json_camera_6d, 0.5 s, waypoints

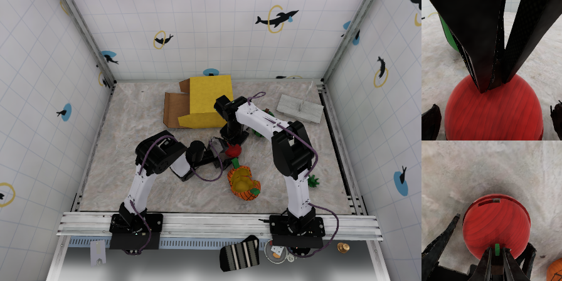R 96 13 988, 3 51 86, 78 52 -34, 10. L 86 43 1022, 90 -24 37, 40 80 -45, 91. Camera 946, -3 -50 -87
{"right": {"position": [0.096, 0.013, 0.988], "rotation": [0.621, -0.687, 0.379, 0.784, 0.523, -0.336], "gripper": 0.010}, "left": {"position": [0.086, 0.043, 1.022], "rotation": [0.186, -0.556, -0.810, 0.402, 0.795, -0.453], "gripper": 0.091}}

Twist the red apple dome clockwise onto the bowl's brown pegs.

{"right": {"position": [0.096, 0.014, 0.990], "rotation": [0.627, -0.682, 0.377, 0.778, 0.526, -0.342], "gripper": 0.000}, "left": {"position": [0.087, 0.049, 1.036], "rotation": [0.205, -0.586, -0.784, 0.410, 0.779, -0.475], "gripper": 0.077}}
